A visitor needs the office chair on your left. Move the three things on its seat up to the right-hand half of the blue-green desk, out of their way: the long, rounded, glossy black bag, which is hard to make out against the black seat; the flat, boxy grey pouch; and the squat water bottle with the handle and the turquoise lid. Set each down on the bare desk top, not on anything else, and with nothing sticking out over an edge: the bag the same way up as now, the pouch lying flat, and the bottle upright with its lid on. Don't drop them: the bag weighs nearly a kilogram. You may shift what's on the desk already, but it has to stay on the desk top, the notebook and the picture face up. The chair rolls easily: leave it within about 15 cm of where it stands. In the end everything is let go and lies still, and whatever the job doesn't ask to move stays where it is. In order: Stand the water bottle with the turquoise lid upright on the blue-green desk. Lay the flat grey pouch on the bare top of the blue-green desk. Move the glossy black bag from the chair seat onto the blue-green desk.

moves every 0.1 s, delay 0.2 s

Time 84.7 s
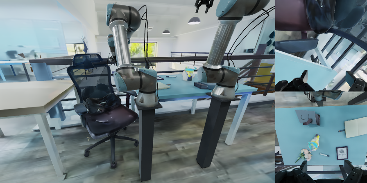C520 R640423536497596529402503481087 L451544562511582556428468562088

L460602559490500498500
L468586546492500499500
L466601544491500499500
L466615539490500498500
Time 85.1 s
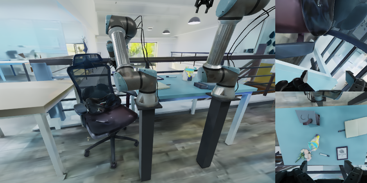C520 R640423536497596529402503481087 L444559573512585551428472564088

L474594529492500499500
L474608525491501498500
L476613519491501498500
L477618513491501498500
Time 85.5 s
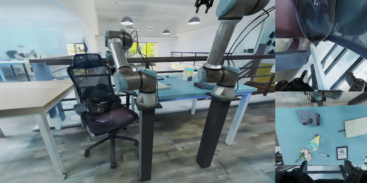C520 R640423536497596529402503481087 L437583583513588545428477566088

L481611508492501498500
L486589503493500499500
L492562500495500499500
L496538498
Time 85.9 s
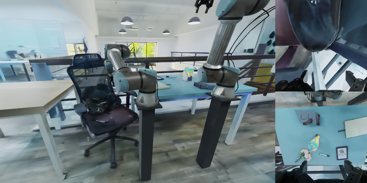C520 R640423536497596529402503481087 L430612587515591538428484567088

L498521498
L499512498
L500507498
L500505498
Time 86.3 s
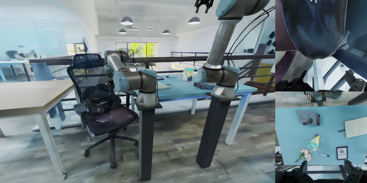C520 R640423536497596529402503481087 L429620587515592536428485568088

L500504498
L500502499
hold
hold
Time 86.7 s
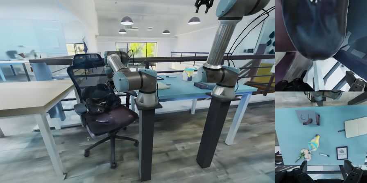C520 R640423536497596529402503481087 L429621587515592535428486568088

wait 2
L502505502
L503511503
L504515504
L505520504500501499500
L506521505
